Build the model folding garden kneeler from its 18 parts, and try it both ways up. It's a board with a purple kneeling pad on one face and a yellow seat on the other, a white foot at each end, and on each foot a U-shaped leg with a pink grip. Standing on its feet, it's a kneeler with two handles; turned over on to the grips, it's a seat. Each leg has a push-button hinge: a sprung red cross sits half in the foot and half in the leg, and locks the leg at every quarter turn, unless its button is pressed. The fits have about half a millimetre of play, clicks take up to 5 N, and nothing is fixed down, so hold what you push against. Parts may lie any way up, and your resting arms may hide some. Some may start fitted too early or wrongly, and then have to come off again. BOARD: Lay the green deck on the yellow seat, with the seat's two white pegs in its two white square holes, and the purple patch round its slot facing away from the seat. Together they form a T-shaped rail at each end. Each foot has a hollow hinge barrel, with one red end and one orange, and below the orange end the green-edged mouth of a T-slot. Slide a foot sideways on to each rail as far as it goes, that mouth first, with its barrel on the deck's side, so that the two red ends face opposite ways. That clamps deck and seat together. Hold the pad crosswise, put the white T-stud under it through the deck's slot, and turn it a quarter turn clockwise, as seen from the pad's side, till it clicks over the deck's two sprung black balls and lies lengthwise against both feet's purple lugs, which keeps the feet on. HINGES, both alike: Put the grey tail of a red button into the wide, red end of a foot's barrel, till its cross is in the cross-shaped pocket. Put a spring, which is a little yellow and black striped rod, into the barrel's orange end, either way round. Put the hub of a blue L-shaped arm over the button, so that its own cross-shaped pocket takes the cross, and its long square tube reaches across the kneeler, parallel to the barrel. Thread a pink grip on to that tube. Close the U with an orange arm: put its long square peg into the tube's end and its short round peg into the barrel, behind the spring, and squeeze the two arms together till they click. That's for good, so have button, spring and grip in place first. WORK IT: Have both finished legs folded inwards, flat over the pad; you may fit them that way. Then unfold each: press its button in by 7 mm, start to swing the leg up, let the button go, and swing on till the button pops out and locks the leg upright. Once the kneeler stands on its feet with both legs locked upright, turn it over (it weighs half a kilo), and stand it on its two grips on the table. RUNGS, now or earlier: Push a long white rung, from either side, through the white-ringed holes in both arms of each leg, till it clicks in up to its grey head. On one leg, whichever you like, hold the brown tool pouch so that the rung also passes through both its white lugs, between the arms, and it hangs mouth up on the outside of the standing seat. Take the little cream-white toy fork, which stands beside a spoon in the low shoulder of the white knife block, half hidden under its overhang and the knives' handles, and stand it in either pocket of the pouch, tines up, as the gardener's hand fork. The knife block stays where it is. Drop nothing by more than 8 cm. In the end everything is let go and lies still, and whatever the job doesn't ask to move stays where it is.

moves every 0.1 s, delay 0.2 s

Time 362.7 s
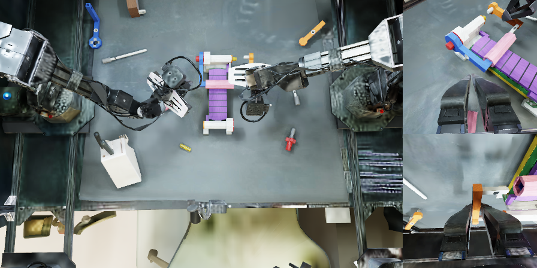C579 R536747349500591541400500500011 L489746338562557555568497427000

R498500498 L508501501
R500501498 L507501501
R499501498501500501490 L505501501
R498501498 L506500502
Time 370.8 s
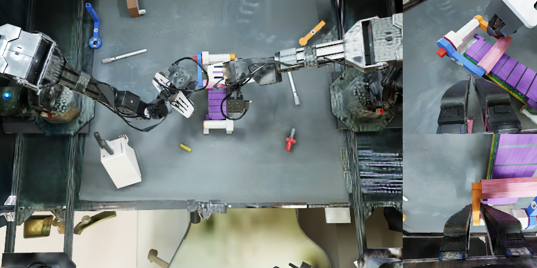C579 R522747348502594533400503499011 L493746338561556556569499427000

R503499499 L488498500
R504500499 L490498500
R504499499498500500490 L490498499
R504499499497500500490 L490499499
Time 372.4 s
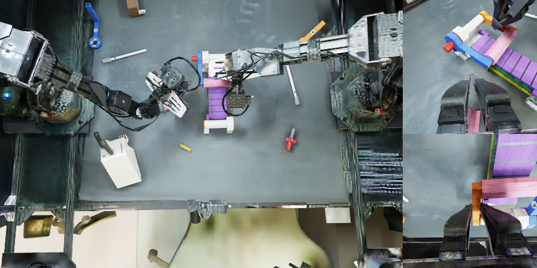C579 R523746348501597525400502499011 L488746338561556556568499427000

R501500498
hold
hold
R501500499500500500514
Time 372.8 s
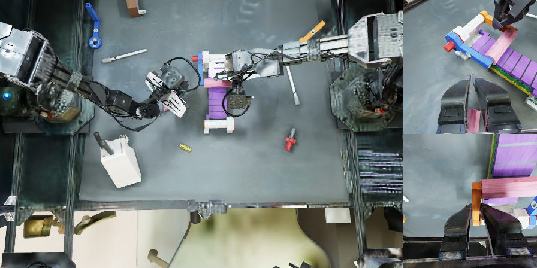C579 R523746348502597526400502499011 L488746338561556556568499427000

R500500499500500500510
R500499500500500500508
hold
hold
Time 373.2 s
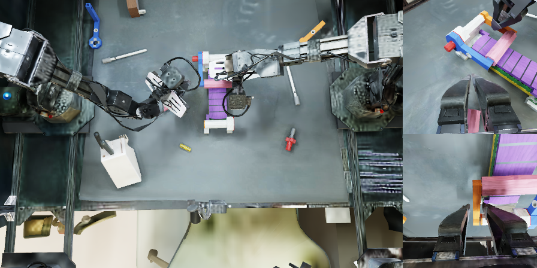C579 R524746348502596526400502499020 L488746338561556556568499427000

hold
R499495498
R499490497
R498479494499501501500
R496471492
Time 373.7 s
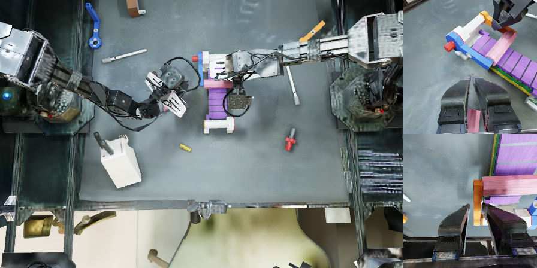C579 R524746348503596526400503499020 L488746338561556556568499427000

R497473490500507503517
R498480490500513504517
R500487490501518505510
R500489489501520506500
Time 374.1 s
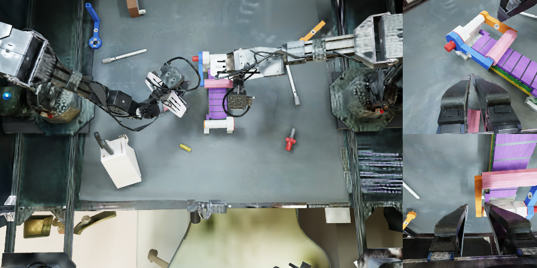C579 R525739346504597526400503506032 L488746338561556556568499427000

R501491488501520506500
R502492488501520506500
R503494488501520506500
R504494487501521506500
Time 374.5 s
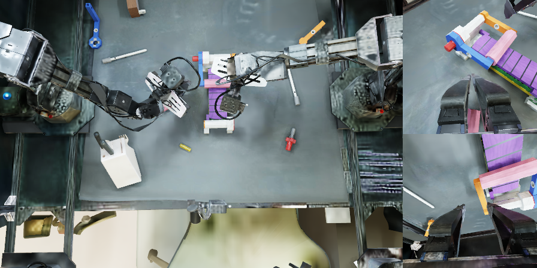C579 R527737342506596526405497531037 L488746338561556556568499427000

R506496485501521505500
R507497485501520505500
R509498485502520505500
R509498484502520505500
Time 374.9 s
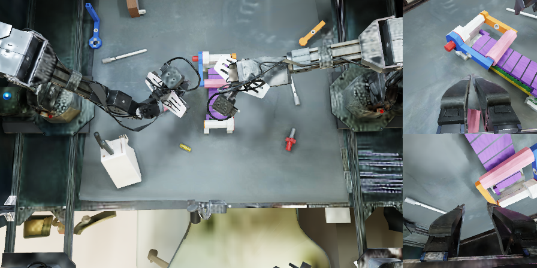C579 R528736338507596527418490556037 L488746338561556556568499427000

R509499483502520504500
R509498484502521504500
R510499483502520505500
R510499483502520505500
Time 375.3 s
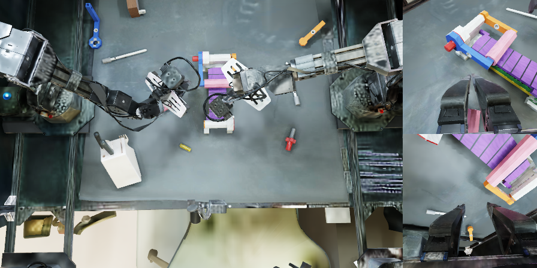C579 R532736332508596528436484575037 L488746338561556556568499427000

R510499482503520505500
R510499482503520505500
R511499482503520505500
R511500482503520505500
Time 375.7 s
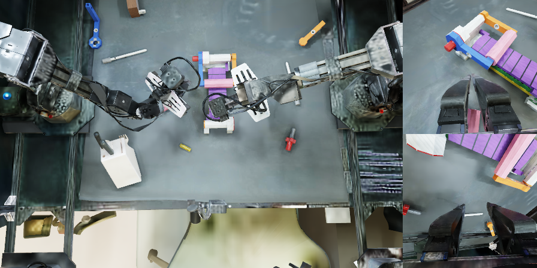C579 R535736326510595529460477589037 L488746338561556556568499427000

R511501482503520505500
R511501482504520505500
R510501481504520506500
R511501481504520506500
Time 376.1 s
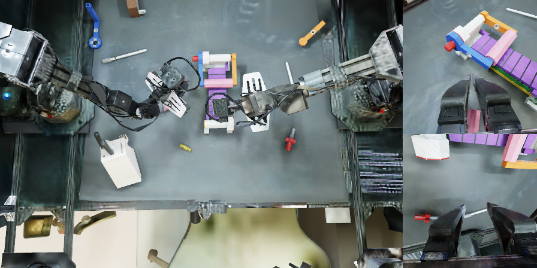C579 R539736320512595530487472595037 L488746338561556556568499427000

R512502482504520505500
R511501482504520505500
R511502482504519506500
R511502481505519506500
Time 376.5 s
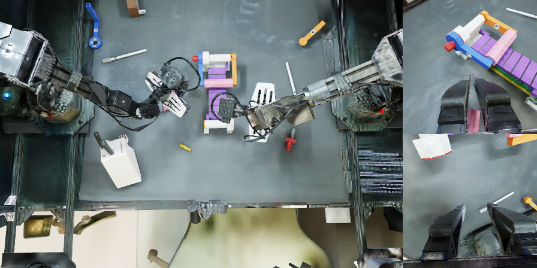C579 R543737313513594532515467593037 L488746338561556556568499427000

R511502482505519506500
R511502482505520506500
R511503483505520506500
R511504483505519506500
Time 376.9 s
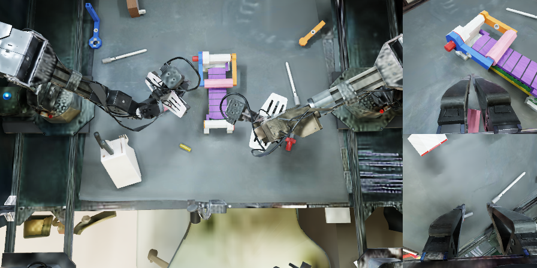C579 R546737307514593534541464584037 L488746338561556556568499427000

R511505483505519506500
R511506484506519506500
R511506485506519506500
R511507484506519506500
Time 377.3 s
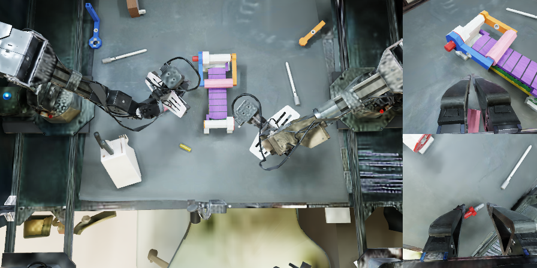C579 R550738301514593535564465568037 L488746338561556556568499427000

R510508485506519506500
R510509486507519506500
R510509487507519506500
R510509486507519506500
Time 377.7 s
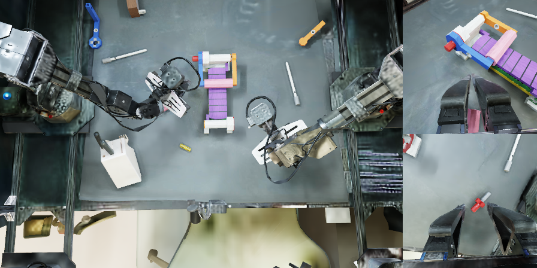C579 R553739295514592537583469547037 L488746338561556556568499427000

R510509487507519506500
R509508488507519506500
R508508488507518507500
R506507487507518508500
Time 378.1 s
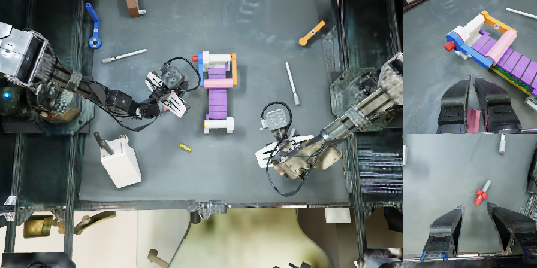C579 R557741291515590540594475522037 L488746338561556556568499427000

R505507487506518508500
R505506489506518508500
R504507489506518509500
R504507490507518509500
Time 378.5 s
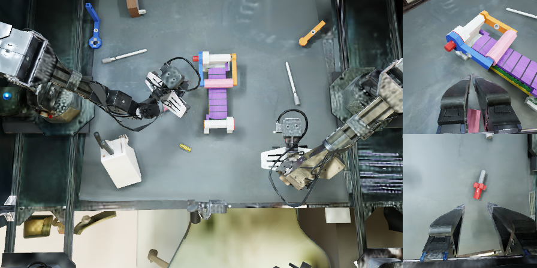C579 R560743287516589543599484496037 L488746338561556556568499427000

R503510494506513507500
R502511497504508504500
R501511501503505503500
R501510502503504502500
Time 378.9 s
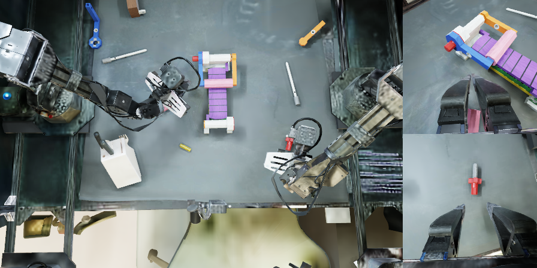C579 R562744284515588545597496476037 L488746338561556556568499427000

R502510504503502500500
R502510504
R502510505
R503511506
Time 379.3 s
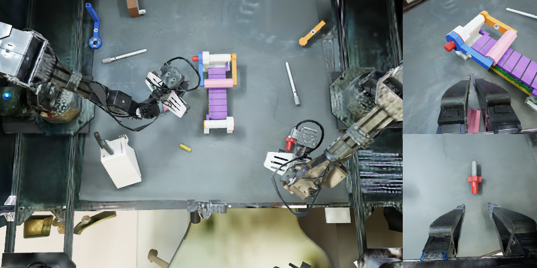C579 R562746284514588545596499471037 L488746338561556556568499427000

R502509506
R501507505
R501505504
R501505504
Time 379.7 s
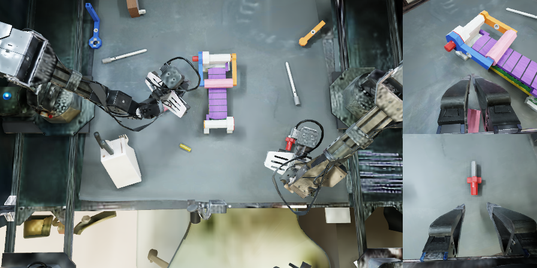C579 R562748285514588545596499471037 L488746338561556556568499427000

R501505504
R500503503
R500502502
hold
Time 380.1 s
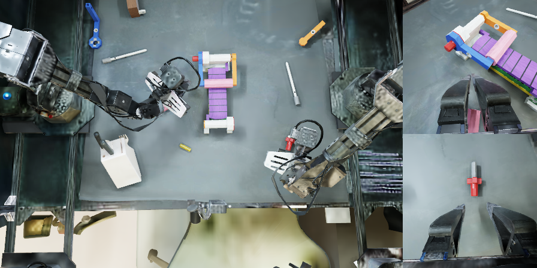C579 R562749285515587546596499472037 L488746338561556556568499427000

hold
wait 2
R501503502
R501507504501501500500
R502513508501502499500
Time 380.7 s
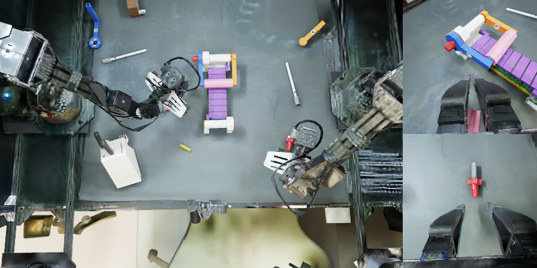C579 R562749285515587547596499472037 L488746338561556556568499427000

R502516509
R501514508501502499500
R501512507
R501510506
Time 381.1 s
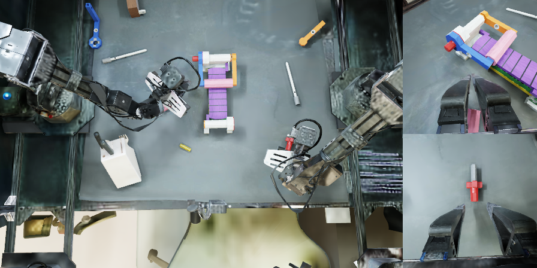C579 R563754288516586548595498470037 L488746338561556556568499427000

R501509505
R501507505
R501506505
R500506504
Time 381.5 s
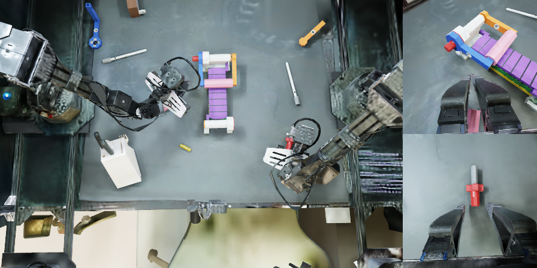C579 R564757289517586548595498470037 L488746338561556556568499427000

R501507504
R500506504
R501504503
R500502503
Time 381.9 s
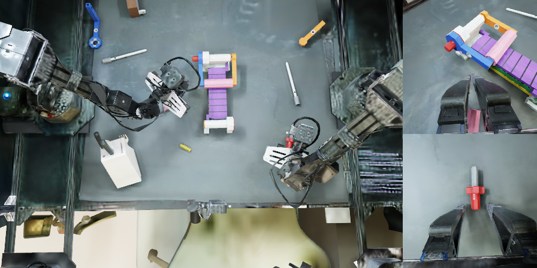C579 R564759290517586548595498470037 L488746338561556556568499427000

R500501501
R500501501
R499501501500501500463
R500501501500501500463
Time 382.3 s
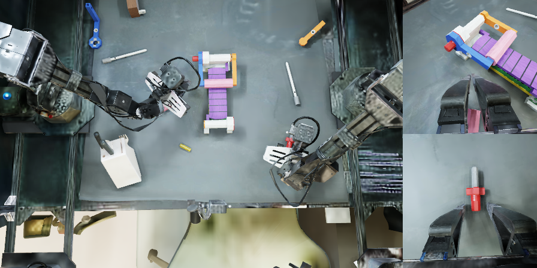C579 R564759291517586548595498470037 L488746338561556556568499427000

R500501501500501500477
R500500500500500500488
R500500500500500500488
R500500500500500500488
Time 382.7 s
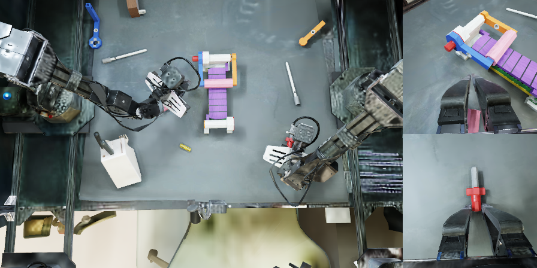C579 R564759291517586548595498469013 L488746338561556556568499427000

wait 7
R500495500 L500501490499503502500
R500489500 L501501481497506504500
R499484501500498500490 L501500467495509506500
R497481500499494501490 L503499459493511507500
R495481500498493502490 L503498458492511506500
R494485500498490502490 L504497458491511506500
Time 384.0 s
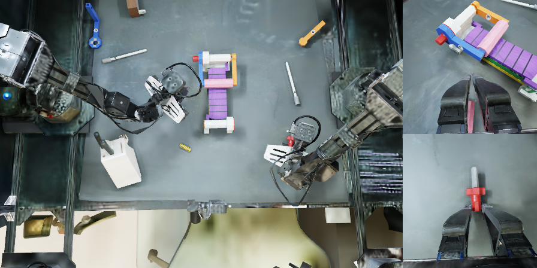C579 R565757292518585550595497470013 L487747332561562550563501422000

R494490501499486501490 L504497457491510506500
R493492501499485501490 L504498457491510506500
R493493500499482502490 L508497456491510505500
R492493501499479502490 L511497457491510505500
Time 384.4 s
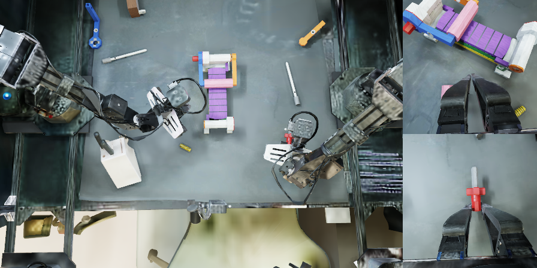C579 R563754293512586550598497481013 L487747318561571535552499414000

R491492501499476502490 L514497470494507503500
R491493502499476502490 L514499483496504502500
R491492501499476502490 L511501493
R490493501499476502490 L507501496
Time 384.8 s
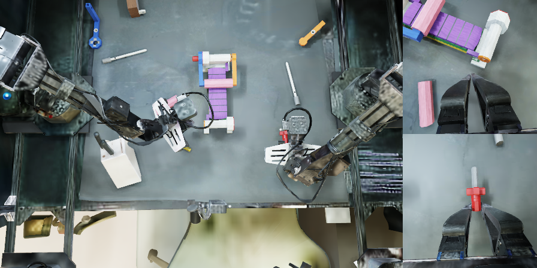C579 R560753295500586551600497505013 L490746306560577523543494410000

R490492500499476502490 L505501499
R490492500499476502490 L505500500
R490493500499476502490 L504501500
R490493500499476502490 L504501500
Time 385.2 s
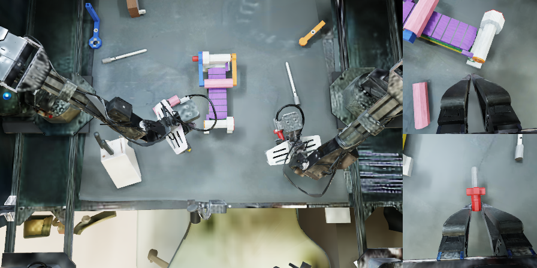C579 R556752297486586549595497532013 L491746305559577522542493409000

R490493501499476502490 L503500500
R490493501499477502490 L503500501
R489493502499477502490
R489493503499477503490
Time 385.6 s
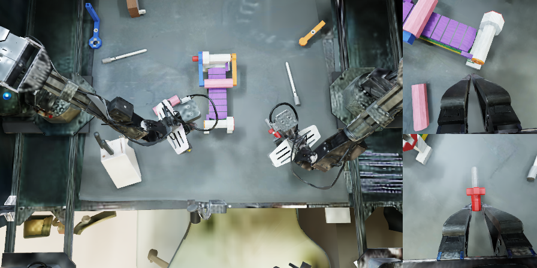C579 R554751298473586543582497558013 L492746305559577522542493409000

R488493503499477503490
R489493503499477502490
R489493503499478502490
R489493503499478502490
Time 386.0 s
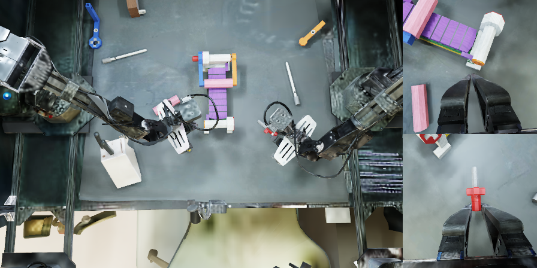C579 R551750299462586533563497578013 L493746305559577522542493409000

R488493503499478502490
R488493503499478502490
R489493503499478502490
R489493503499478503490
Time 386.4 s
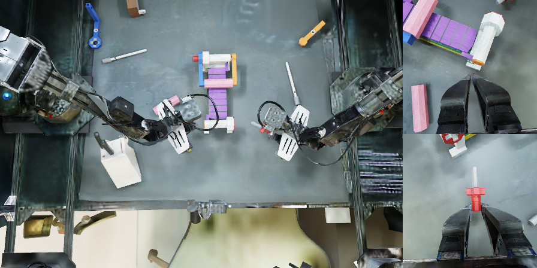C579 R548749301455587522539497592013 L493746305559577522542493409000

R489493502499478503490
R489493502498479502490
R489494502498484502490
R488494502498490502490
